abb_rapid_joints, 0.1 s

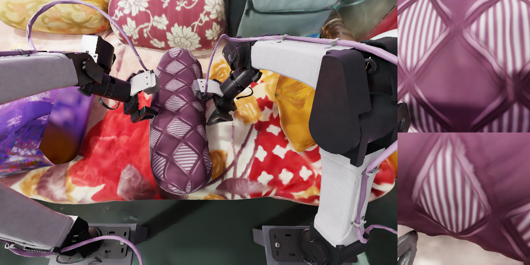R joints 21 130 100 -58 -40 -79, 370 -20 172, -21 61 -76, 97 22 -8, 90. L joints -5 105 69 -36 42 69, 377 137 211, 18 -69 -70, -98 -18 -7, 90. Camera 55 -3 648, 45 1 -90, 1 -100 -1
T_ROB_R: MoveAbsJ [21.0,129.6,100.0,-58.1,-40.4,-79.0], vmax, fine, tool0;
T_ROB_R: g_MoveTo 89.6;
T_ROB_L: MoveAbsJ [-4.7,105.1,69.4,-35.7,42.1,69.4], vmax, fine, tool0;
T_ROB_L: g_MoveTo 89.6;

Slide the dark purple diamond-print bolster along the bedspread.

T_ROB_R: MoveAbsJ [25.1,125.9,101.0,-48.9,-45.5,-70.8], vmax, fine, tool0;
T_ROB_L: MoveAbsJ [-0.1,106.2,70.9,-43.9,46.9,77.9], vmax, fine, tool0;
